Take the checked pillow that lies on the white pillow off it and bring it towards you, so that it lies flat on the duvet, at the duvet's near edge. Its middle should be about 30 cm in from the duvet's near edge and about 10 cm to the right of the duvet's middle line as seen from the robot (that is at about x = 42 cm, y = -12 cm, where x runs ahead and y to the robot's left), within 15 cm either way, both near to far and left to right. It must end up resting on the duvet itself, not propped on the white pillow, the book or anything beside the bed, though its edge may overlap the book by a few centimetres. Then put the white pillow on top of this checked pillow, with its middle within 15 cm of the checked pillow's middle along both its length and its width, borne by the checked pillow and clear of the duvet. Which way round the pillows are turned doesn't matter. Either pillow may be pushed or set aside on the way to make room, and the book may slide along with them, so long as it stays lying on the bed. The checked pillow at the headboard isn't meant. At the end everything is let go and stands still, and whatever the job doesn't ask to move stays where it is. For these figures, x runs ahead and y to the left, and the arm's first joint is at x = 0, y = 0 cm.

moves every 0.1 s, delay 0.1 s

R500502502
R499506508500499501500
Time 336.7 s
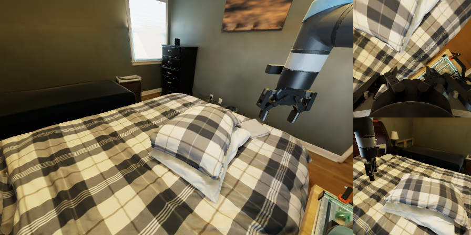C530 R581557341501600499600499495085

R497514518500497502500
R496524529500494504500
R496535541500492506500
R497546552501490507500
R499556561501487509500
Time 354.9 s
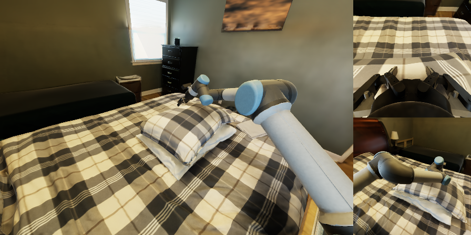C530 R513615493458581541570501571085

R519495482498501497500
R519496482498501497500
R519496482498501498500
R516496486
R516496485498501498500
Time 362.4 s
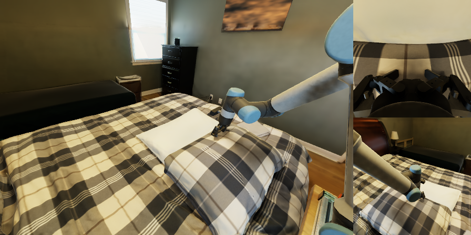C530 R568629409493599508574500567085

R511506481
R511506482
R510507482
R511508480
R512509478
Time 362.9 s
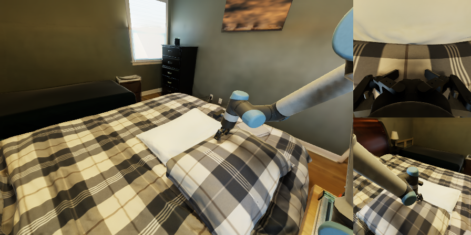C530 R571630404493599509574499567085

R512511477499499500500
R513512476
R513513475
R513513474
R510509480
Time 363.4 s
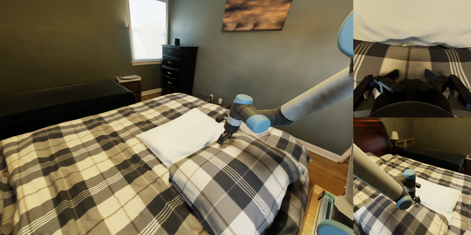C530 R574634398493599508573500568085

R509508482
R509507483
R510508483
R510508482
R511508481
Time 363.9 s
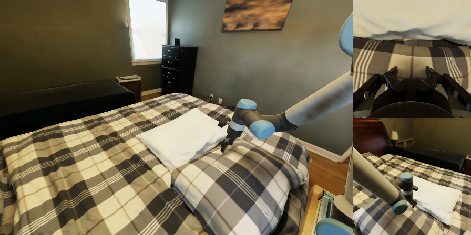C530 R577637393493599507573500568085

R511509480
R511509480
R511509480
R509508483
R506501490
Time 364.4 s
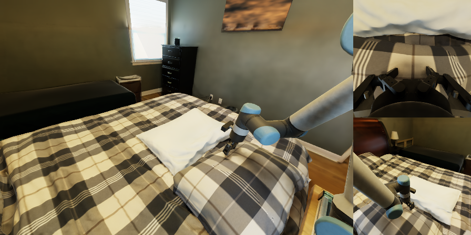C530 R580640387493599508573500568085

R503494497
R501487503
R500482507
R499479510
R498478511
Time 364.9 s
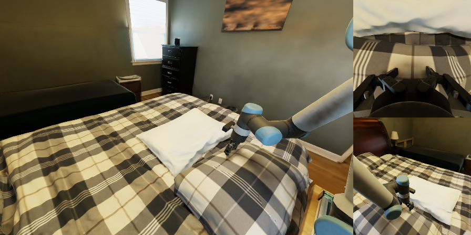C530 R580637387493599507573500568085

R498477512
R498481510
R499486507
R499490505
R499493503
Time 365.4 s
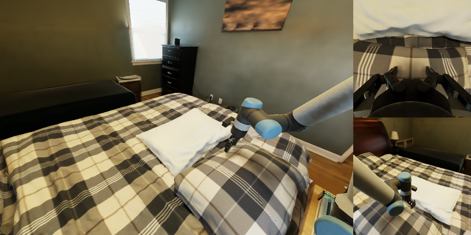C530 R580633390493599507573500568085

R500495502
R500496501
R500497501
R500498501
hold
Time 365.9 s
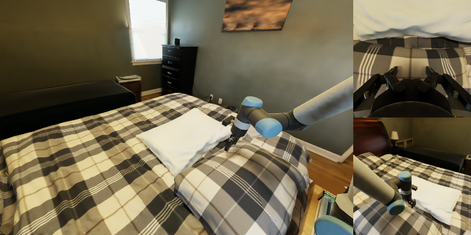C530 R580632390493599508573500568085

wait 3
R501502505499500501500
R503505519495504506500
R508508540490509512500
R517512564484516521500
R530513588480523529500
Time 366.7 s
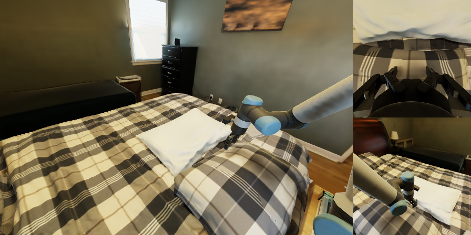C530 R580632396487599504576508565085

R547512609477530536500
R542509589482526530500
R559505598482530534500
R577501604483534537500
R566500583486528530500
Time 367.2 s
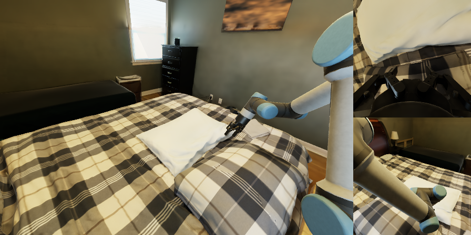C530 R593634425454588493581545537085

R584497589487531533500
R597494589488533534500
R580496569491526527500
R588495566492527528500
R585495556493525525500
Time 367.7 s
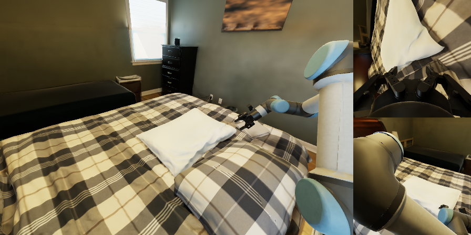C530 R617632451427568502568573506085

R573496545495521520500
R553498531496515514500
R534501518497510509500
R518503509498505505500
R509504503498503503500
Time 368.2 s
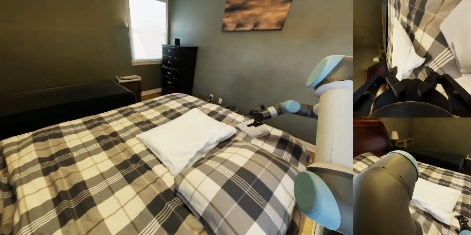C530 R634630462418555513555583492085

R504504501
R502504500
R501504499
R501503499
R500502499
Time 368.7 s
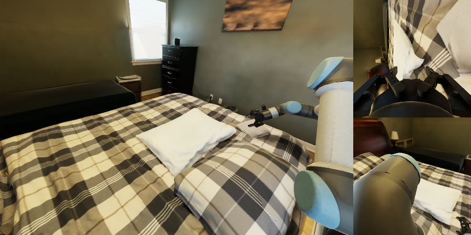C530 R636631463417554514553584491085

hold
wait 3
R497505500501500501500
R494510501
R492516501501499503500
R490519502501499504500
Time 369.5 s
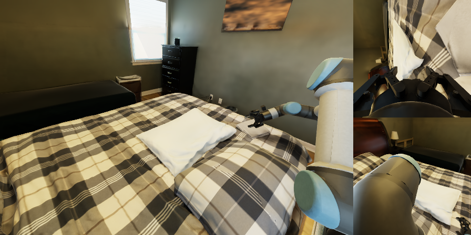C530 R635632463417554514553584491085

R488521502501499505500
R490517502501500504500
R490517502501500504500
R490518502501500504500
R489519502501500504500
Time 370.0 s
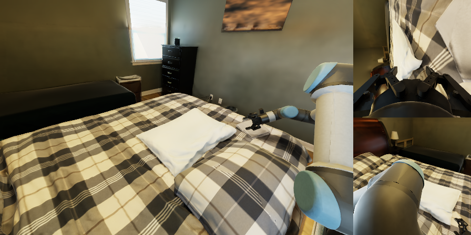C530 R633638463414550514549587491085

R488521502501499505500
R487521503501499505500
R489517502501499504500
R488516502501499504500
R487516502501500504500
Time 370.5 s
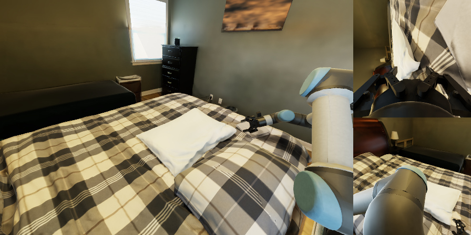C530 R630644464412546514545589492085

R486517503501500504500
R484518503501500505500
R484518503501500504500
R482516504501499503500
R480514504
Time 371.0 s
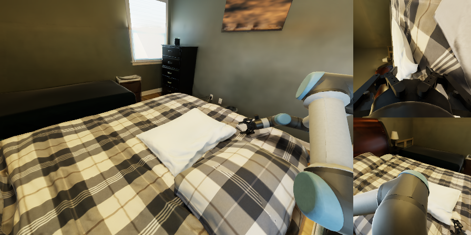C530 R626649464410542515541591492085

R479513504
R478511504
R482508503
R483507503
R483506503
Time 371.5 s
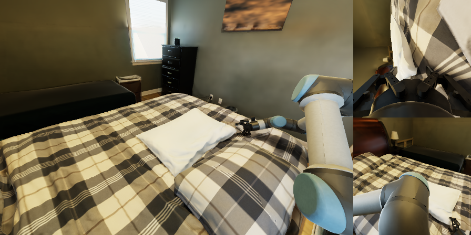C530 R621652465410541514541591493085

R483506502
R483506502
R483505502
R484505502
R486504501
